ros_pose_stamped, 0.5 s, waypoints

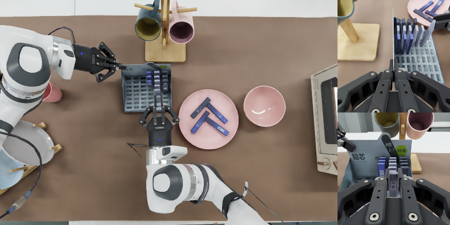R 571 31 117, 98 4 -19, 4 -100 -2, 18. L 681 155 130, 1 -77 -63, -100 -1 0, 3. Camera 439 -1 854, 12 0 -99, -1 -100 0
right_pose: {position: {x: 0.5709, y: 0.0314, z: 0.1170}, orientation: {x: -0.771, y: -0.011, z: -0.636, w: 0.019}}
right_gripper: {position: 0.0176}
left_pose: {position: {x: 0.6815, y: 0.1547, z: 0.1298}, orientation: {x: 0.642, y: -0.636, z: 0.304, w: 0.301}}
left_gripper: {position: 0.0032}

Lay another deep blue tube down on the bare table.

right_pose: {position: {x: 0.5801, y: 0.0326, z: 0.1159}, orientation: {x: -0.796, y: -0.009, z: -0.606, w: 0.007}}
right_gripper: {position: 0.0310}
left_pose: {position: {x: 0.6818, y: 0.1597, z: 0.1269}, orientation: {x: 0.644, y: -0.638, z: 0.297, w: 0.301}}
left_gripper: {position: 0.0001}
